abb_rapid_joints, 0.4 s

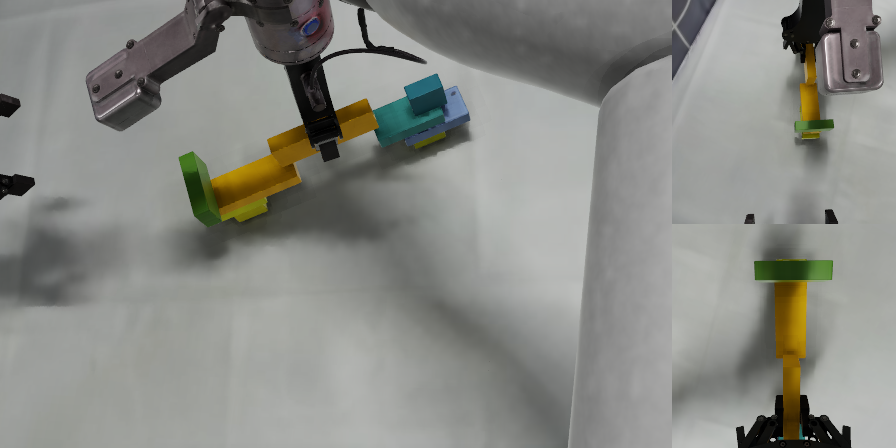R joints 99 6 -127 -66 47 20 55, 453 7 96, -6 13 -99, 92 40 0, 14. L joints -110 70 120 -107 -53 42 -43, 404 238 181, 17 -37 -91, -92 -40 0, 69. Camera 154 -199 710, 32 27 -91, 10 -96 -25
T_ROB_R: MoveAbsJ [98.5,5.8,-126.9,-66.4,47.4,20.0,54.8], vmax, fine, tool0;
T_ROB_R: g_MoveTo 13.9;
T_ROB_L: MoveAbsJ [-110.0,69.6,120.4,-107.0,-53.3,42.1,-42.6], vmax, fine, tool0;
T_ROB_L: g_MoveTo 69.1;

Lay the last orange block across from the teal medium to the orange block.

T_ROB_R: MoveAbsJ [95.9,6.1,-124.7,-65.4,44.2,20.9,55.1], vmax, fine, tool0;
T_ROB_R: g_MoveTo 0.2;
T_ROB_L: g_MoveTo 70.6;
